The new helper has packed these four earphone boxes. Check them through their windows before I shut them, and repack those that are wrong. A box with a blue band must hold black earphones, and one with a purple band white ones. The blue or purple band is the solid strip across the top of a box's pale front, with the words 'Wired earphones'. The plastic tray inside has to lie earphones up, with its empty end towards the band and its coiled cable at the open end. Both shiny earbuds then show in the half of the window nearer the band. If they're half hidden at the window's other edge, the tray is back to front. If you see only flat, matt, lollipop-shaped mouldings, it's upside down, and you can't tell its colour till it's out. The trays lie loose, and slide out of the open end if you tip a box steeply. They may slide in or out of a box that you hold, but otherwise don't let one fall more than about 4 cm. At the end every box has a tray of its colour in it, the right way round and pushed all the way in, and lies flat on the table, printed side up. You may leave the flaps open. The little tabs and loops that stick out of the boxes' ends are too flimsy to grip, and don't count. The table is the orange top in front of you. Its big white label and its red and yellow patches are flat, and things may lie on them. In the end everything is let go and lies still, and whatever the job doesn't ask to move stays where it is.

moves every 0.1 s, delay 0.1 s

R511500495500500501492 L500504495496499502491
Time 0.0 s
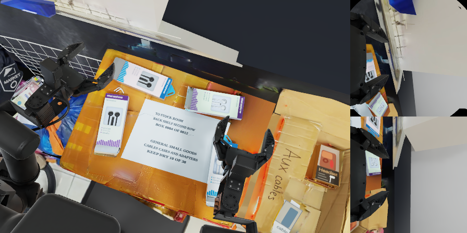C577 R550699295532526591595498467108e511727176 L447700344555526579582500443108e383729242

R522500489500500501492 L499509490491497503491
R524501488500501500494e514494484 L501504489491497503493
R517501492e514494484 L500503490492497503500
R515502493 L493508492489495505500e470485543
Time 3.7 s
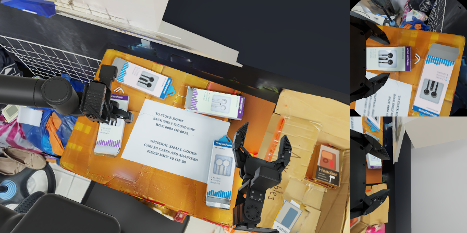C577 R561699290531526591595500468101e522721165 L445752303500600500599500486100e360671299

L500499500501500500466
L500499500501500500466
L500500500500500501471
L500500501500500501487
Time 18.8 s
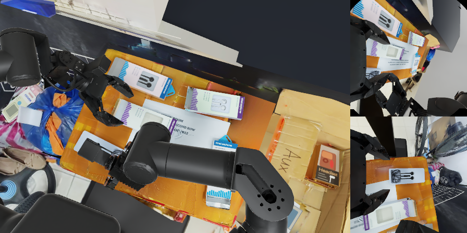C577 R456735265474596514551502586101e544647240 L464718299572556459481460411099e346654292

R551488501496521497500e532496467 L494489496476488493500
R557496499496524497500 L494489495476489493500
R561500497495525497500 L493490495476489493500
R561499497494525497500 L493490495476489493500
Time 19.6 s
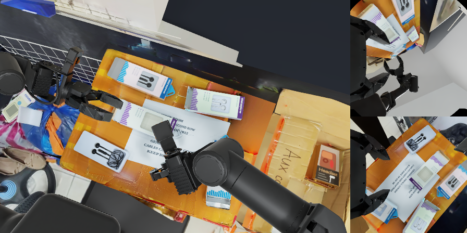C577 R499732263491599510593505537101e563643213 L460707297593509464489415449099e337660283

R562499498494526497500e511508467 L494491492475490493500
R560500497494525497500 L494490493475490493500
R556502496495523497500 L494490493476490493500
R553503497495522497500 L494490492476490493500
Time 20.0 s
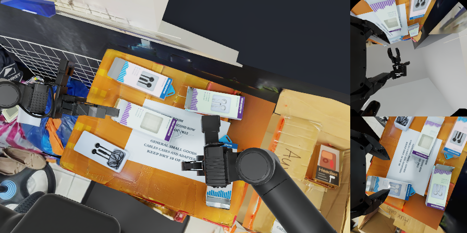C577 R527732262499600503600501497101e567645200 L458701295597485482482403484099e333662278

R534505498497514499500 L496493493482492494500
R516507499499506499500 L497496494488495496500
R505504499 L499498497494498498500
R502502499 L500500498
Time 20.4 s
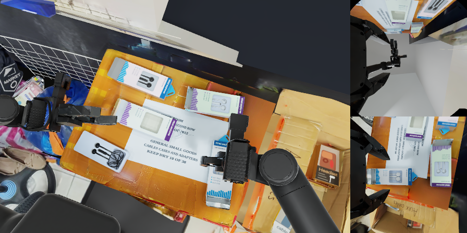C577 R536734261500600500599500484101e568646197 L457698293597477494477403501099e330663275

hold
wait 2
R500508499
R501517499
R499529499
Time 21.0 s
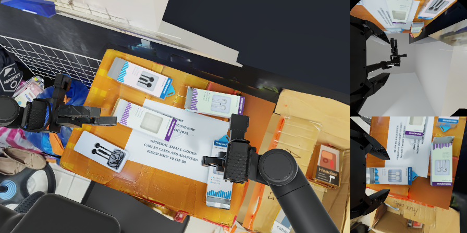C577 R536738262501600500599499484101e568647197 L457698293597477494477403501099e330663275

R500537499
R499535497
R499529497
R498516498
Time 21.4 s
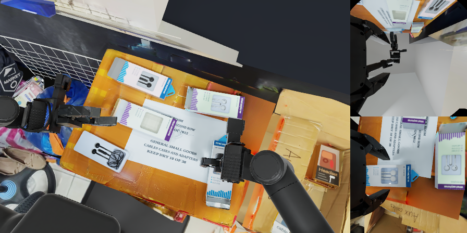C577 R537751262501600501599499484101e568651199 L457698293597476494476403501099e330663275

R499505498
hold
hold
hold
R499500501500500501466
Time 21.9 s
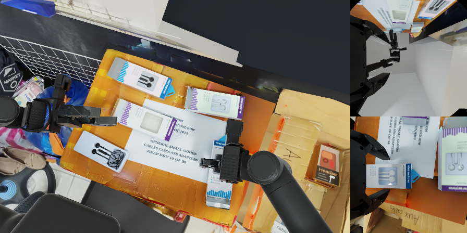C577 R536752261501600500599499484101e568652200 L457698293597476494476403501099e330663275

R500500501500500501466
R500500500500500500472
R500500500500500500488
R500500500500500500487
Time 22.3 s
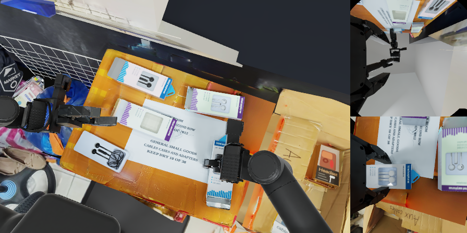C577 R536752261500600500599500484080e568652199 L457698293597476494476403501099e330663275

R500499500500500500487
R500490500
R500482500
R500466505502499500490
R500453508502498500490
R499457523505492500490
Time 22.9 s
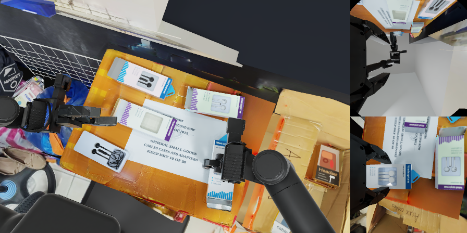C577 R535740261499600500599501485080e567648200 L457698293597476494476403501099e330663275

R497467535508487500490
R493478546510483500490
R492487555511479500490
R490491557511478501490e490510534
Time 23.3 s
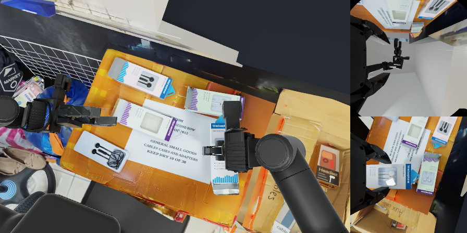C577 R534731280498599513599501510080e565645207 L457698293597476494476403501099e330663275

R489492556511478502490e490514529
R489492545513482503490
R490491534515486504490
R495491516519491507490
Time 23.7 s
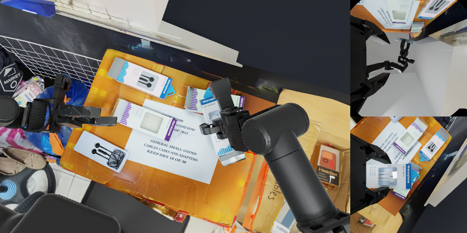C577 R531727300489595531593499537080e564650209 L457698293597476494476403501099e330663275

R499490502521496509490
R504490490522499510490
R504489486523500510490
R505490482521500510490
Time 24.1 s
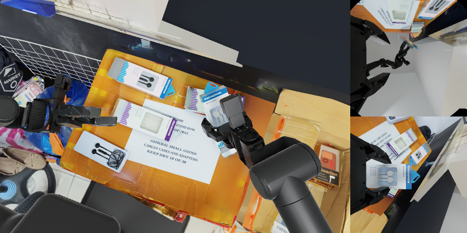C577 R531722301476579557591498541080e569654190 L457698293597476494476403501099e330663275

R505491481520500511490
R504496484514501508490
R504502486508501505490
R499501494504500503490
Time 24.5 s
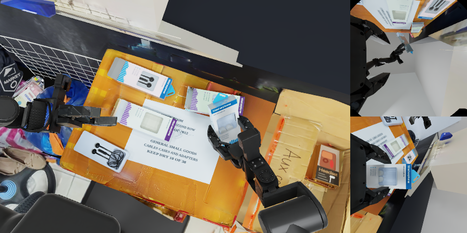C577 R532717296467556576591498540080e567656167 L457698293597476494476403501099e330663275

R501503497
R499501500
hold
hold
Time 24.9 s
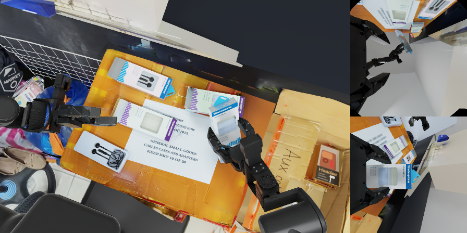C577 R533717295467556576592499540080e567656166 L457698293597476494476403501099e330663275

R498505503496500498490
R496510507492500496490
R492515517486499493490
R491521523480499491490
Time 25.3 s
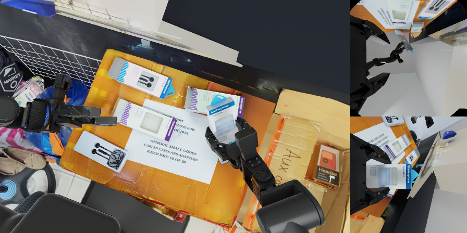C577 R532724297471568567592500539080e568656176 L457698293597476494476403501099e330663275

R489516525479498490490
R491512522478499489490
R495501515478500489490
R497492508479499490490
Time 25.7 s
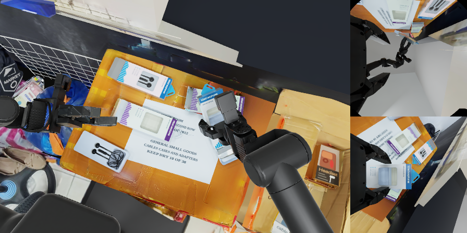C577 R528731302482590539592500540080e566655205 L457698293597476494476403501099e330663275

R497485507484501497490
R492481508488504503490
R487479512494508512490
R481478518499510519490
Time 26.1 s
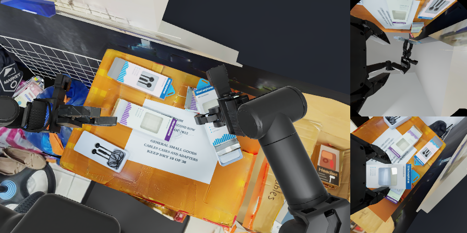C577 R523724305479595522593513535080e559649222 L457698293597476494476403501099e330663275

R480478520501512522490e500496499
R477479520502512523490e502499497
R480479518502512522490
R480480518501513523490
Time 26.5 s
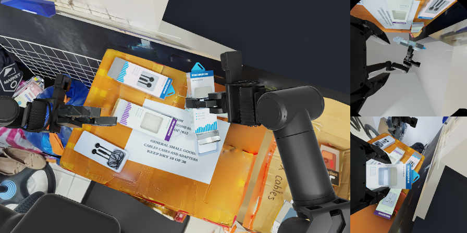C577 R513715313452583530588543520080e559649222 L457698293597476494476403501099e330663275

R478481518501512523490
R479481518502512523490
R478481518502512524490
R478482517501512524490
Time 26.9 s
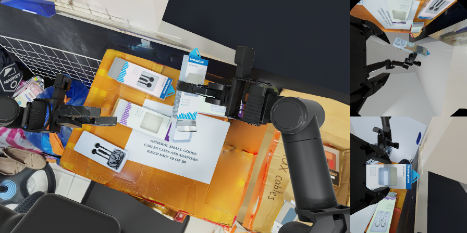C577 R504706320435564541572568509080e560654220 L457698293597476494476403501099e330663275

R476482516501511523490
R477482516501511523490
R476482516502511523490
R476483515502511523490e500529491
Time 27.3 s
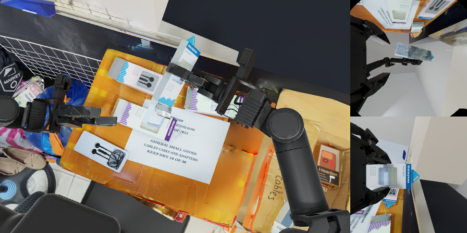C577 R493696330425534556542591500080e561663216 L457698293597476494476403501099e331663275

R481487509501507517490e498524494 L501499510
R487492505500504512490 L503499520
R494494504500503506490 L516495523
R497499500 L529491521
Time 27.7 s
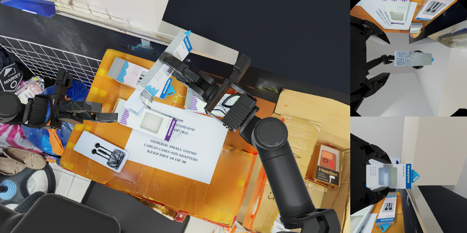C577 R487692333425520563524597497080e561670214 L459699299597477495477403502099e333663278

L534489511
L533489504
L519492500
L506495500
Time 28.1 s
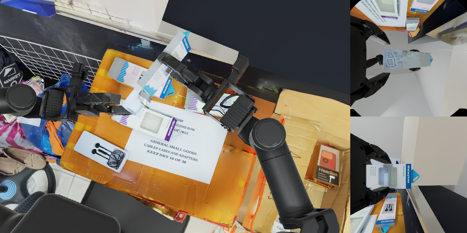C577 R487692333425520563524597497080e561670214 L471696301597476494477403502099e339665285

L500497502
L500497502
L500497502
L500497502
L500498502
hold
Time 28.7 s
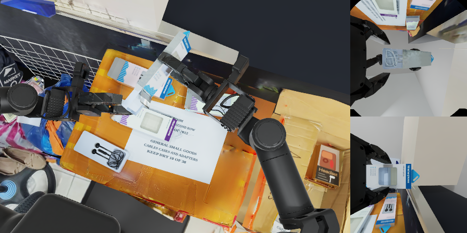C577 R487692333425520563524597497080e561670214 L471695301597476494476403501099e340665286

hold
hold
hold
L500500500500500501460
L500500500500500501460
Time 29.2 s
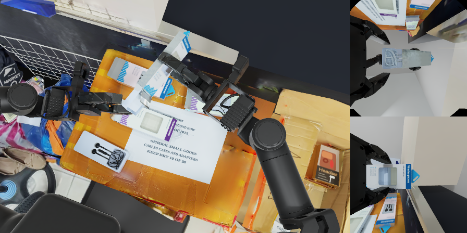C577 R487692333425520563524597497080e561670214 L471695302597477494477403501094e340665286

L500499500500500500463
L500500499500500500481
L500500499500500500485
L500500499500500500486
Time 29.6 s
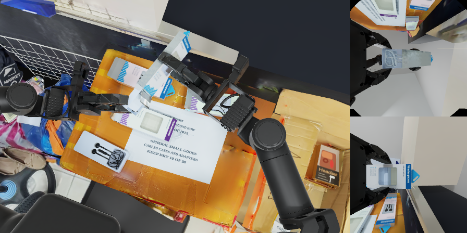C577 R487692333425520563524597497080e561670214 L471695302597477494477403501072e338664284

L500500499500500500485
L493502490
L486504481
L480506473
L477507471
L475508468
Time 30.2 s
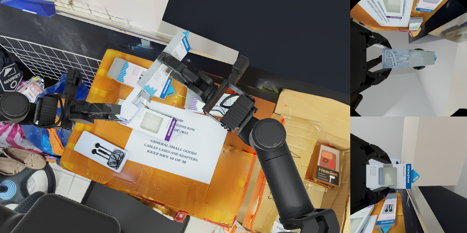C577 R487692332425520563524597498080e561670214 L464696292597477494477403500072e333663278

L474508467
L474508466
L474508466
R502503496501497497490 L473509476503503503490
